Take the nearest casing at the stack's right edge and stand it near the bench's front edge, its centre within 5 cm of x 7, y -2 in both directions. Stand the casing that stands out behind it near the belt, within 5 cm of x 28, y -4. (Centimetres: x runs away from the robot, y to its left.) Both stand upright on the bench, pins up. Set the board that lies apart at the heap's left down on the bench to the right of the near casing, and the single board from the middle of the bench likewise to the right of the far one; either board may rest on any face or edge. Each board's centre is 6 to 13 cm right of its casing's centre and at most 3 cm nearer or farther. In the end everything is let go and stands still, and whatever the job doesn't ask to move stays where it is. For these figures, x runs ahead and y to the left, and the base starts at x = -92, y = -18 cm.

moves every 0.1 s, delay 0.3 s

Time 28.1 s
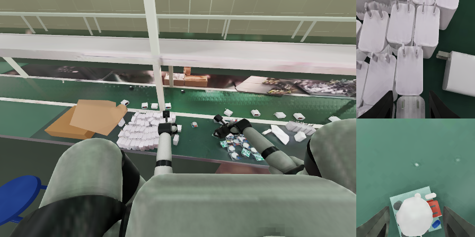C546 R567665374470586540581501558043e590592274 L481656378495574567600499508026e482610265

R501502500500500498464 L501500501500501500487
R501502500500500498464 L501500501500501500487
L501501500500501500487
R500497500 L502496499
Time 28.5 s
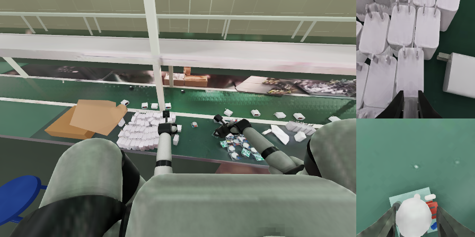C546 R567665374470586541581501559037e590592274 L481656379495574567600499508013e482611265

R501492499 L503492498
R501482500 L507482499500504500490
R501474500 L513476499500508500490
R502477501 L512479500500508500490
R502484501 L508484502501506500490e503499501
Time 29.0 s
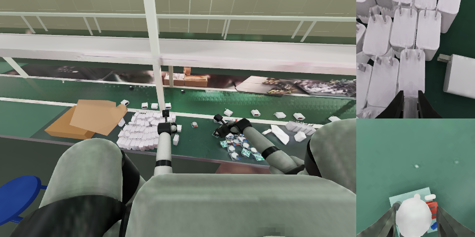C546 R567663373470586540581501559037e591592273 L481653378496574567600499507013e482611265

R503493501 L507492501500504500490e506499500
R502496501 L506496500
R502498501 L506500499
R502498501 L504500499
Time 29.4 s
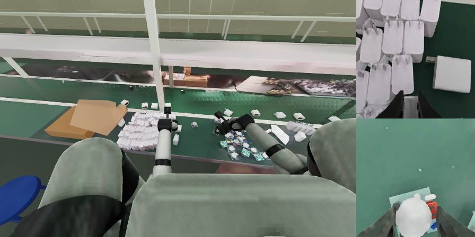C546 R566656373470586540580500559037e593590273 L483647379499574568600501500013e481611265

R502499501 L504500499
R502499501 L504499500
R502499501 L504499500
R502499501 L504499500
R502499501 L504499500
L504499500
L504499500
L504499500
L502499500
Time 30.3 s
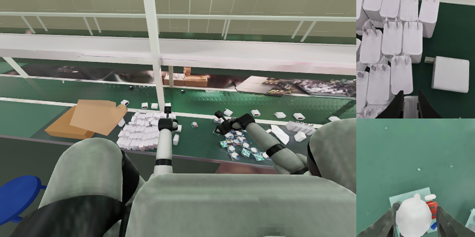C546 R566656373470587540581500559037e593590273 L484647378500574567600501500013e482610265

hold
hold
hold
R495500498 L503499503
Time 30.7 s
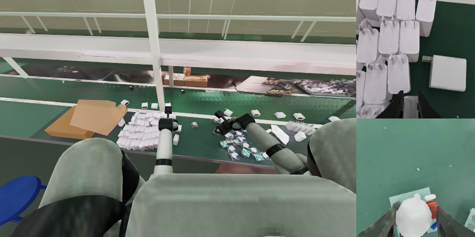C546 R566656373471587540581500559037e593590273 L485647378501574567600500499013e482610266

R489500496500501500490 L506500507500501500490
R476502490500502501490 L512499514500503500490
R465505484 L516498520501504500490
R469507485498501502490 L514495519502503500490
R469507485498501501490 L514495521502504500490
R466505485499502500490 L516497524501504501490
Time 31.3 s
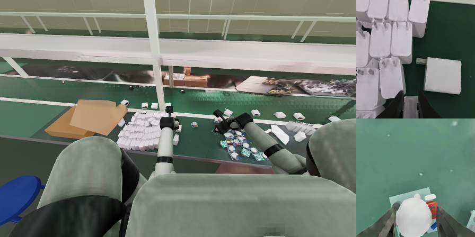C546 R559654371473586543583498556037e591593272 L490648382504575566600499495013e483608270

R462505483499501501490 L516496525501504501490e508487522
R463506483499502502490 L516493526501504500490
R465505484 L517495526501504499490
R464505484499501501490 L514497524501503500490
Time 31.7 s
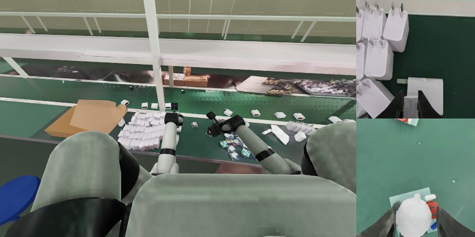C546 R548655368473586543584499554037e586597270 L496647389507575566599500489013e484605277

R464504484499502501490 L515496524501504500490
R465503484 L516497526501505501490
R463504484500501501490 L515496525501505501490
R470507486 L511499519
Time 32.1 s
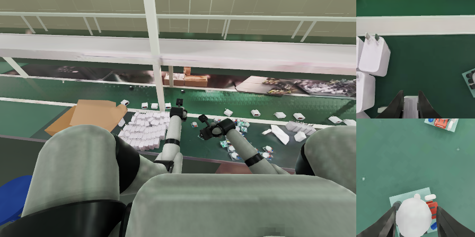C546 R535655362475586544586499550037e577603267 L504647399512575565598499482013e487598287

R477509489499501501490 L506503514
R481509490 L504508509
R484508491 L502507507
R487509491499501500490 L500503507
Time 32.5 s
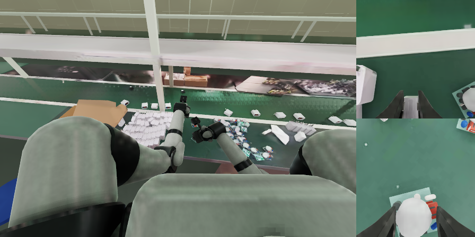C546 R526656359475586545587499549037e571606265 L509647405515574565598499478013e488592293

R489508493 L499501507
R491506494 L498500504
R493507495 L497501503
R494508495 L496503503
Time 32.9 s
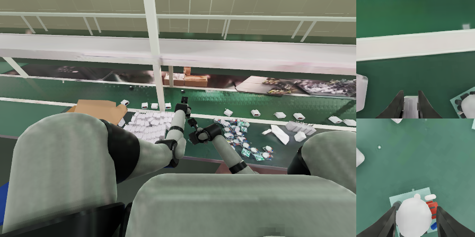C546 R522658357476586545588499547037e568608264 L511650407516575565598499478013e489588296

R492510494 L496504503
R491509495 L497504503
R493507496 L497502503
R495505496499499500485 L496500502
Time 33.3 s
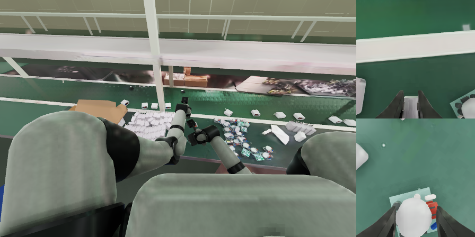C546 R520659356476586545588500547036e566608264 L511652407516575565598499478013e489587298

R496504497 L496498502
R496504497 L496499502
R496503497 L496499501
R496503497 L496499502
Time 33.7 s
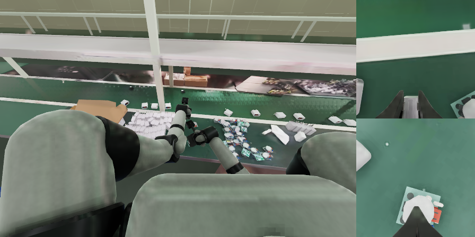C546 R520661356476586545588500548000e566608264 L512653407516575565598499478013e489586298

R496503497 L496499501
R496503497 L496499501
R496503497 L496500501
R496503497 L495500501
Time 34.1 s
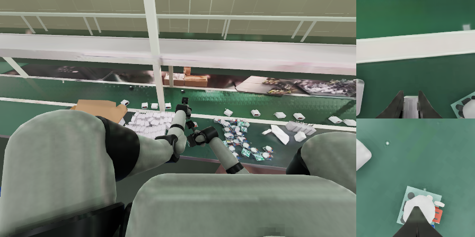C546 R520661356476586545588500548000e566608264 L512652408516575565598499478013e489586298

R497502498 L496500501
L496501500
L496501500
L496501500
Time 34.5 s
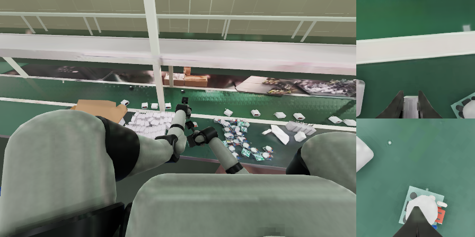C546 R519661356476586544588500548000e565608264 L511652408516574565598499478013e489586298

L496500501
R501500500500504500540 L496500501
R502500501500508500540 L497500501
R503501502500511501540 L497500501
R507501503500512500530 L497501500
R506502502500511500517 L497501500
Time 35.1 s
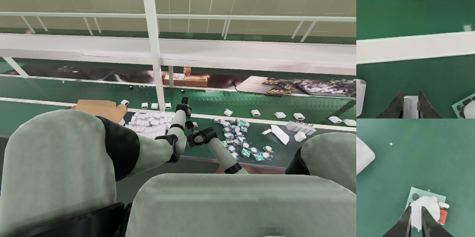C546 R518661355477586545589500545030e563609263 L511652408515574565598499478013e489586298

R504504500499511500507 L497501500
R505505500499511500500e471505490 L497500500
R503505500499511501500e468504489 L497500501
R499508497499506502500 L497500501
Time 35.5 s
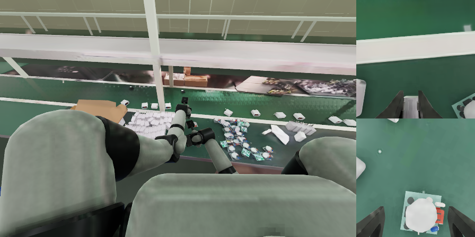C546 R520661357485586549595500530059e554611260 L511652408515574565598499478013e489586298

R499510498 L498501500
R503510499 L498501500
R503509499 L498501500
R503505500e491500497 L498501500
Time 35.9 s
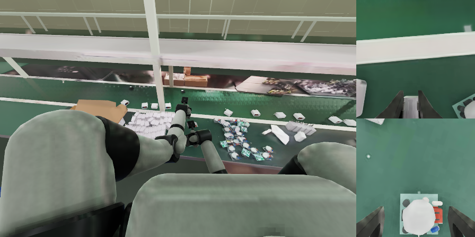C546 R520663357489586550598500522059e547612258 L511652408515574565598499479013e489586298

R503505499e491500497 L498501500
R500503499499501502460 L498501500
R501501500499501501460
R501500500500501501460
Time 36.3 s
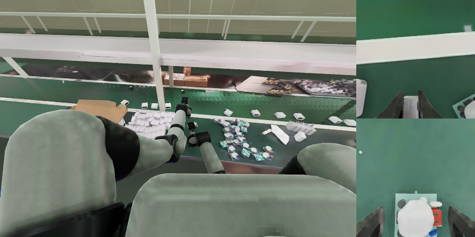C546 R520666357490586550598499522059e546612257 L511652408514574565598500479013e489586298

R501500500500500501469
R501501499499500501469
R501501500499500501469
R500495500
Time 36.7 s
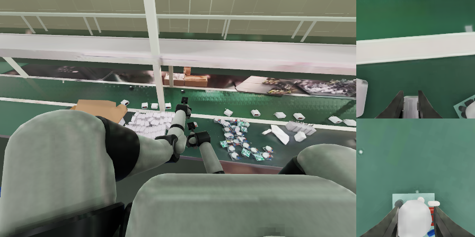C546 R520666357490586550598499521032e544612257 L511652408514574566598500479013e489586298

R500491499
R500493498e504500500 Le499501499
R499493498
R500495498e505500500 Le499501499
R497492497
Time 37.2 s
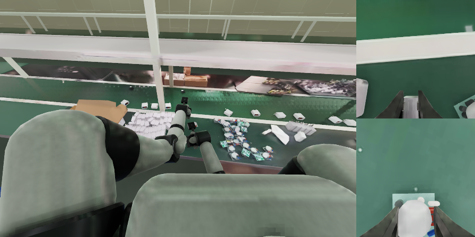C546 R520664356489587549598501521032e545612257 L511652408514574566598500479013e489586298

R499494498
R500496499
hold
hold
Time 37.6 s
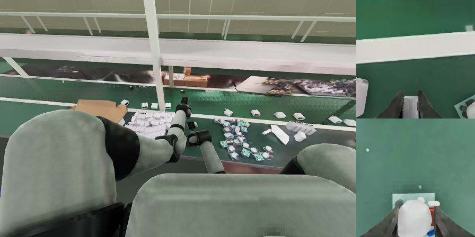C546 R520662356489586549598500521032e545612257 L511652408514574566598500479013e489586298

R501500500e500501499 L501500500e499502499
R501501500e500502499 L501501500e499503500
R500502500e500503499 L500502501e499504500
R501503499e501504499 L500502501e499505499
R500504500e501505499 L498503501e499506499
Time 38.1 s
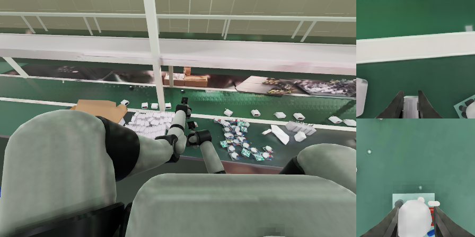C546 R520662356489586549598500521032e545613256 L511652408514574565598500479013e489586298

R500503500e500504499 L498503500e499505499
R500503500e500504499 L500503500e499505499
R500504500e501505499 L499504500e499506499
R500505500e501505499 L498504500e499506499
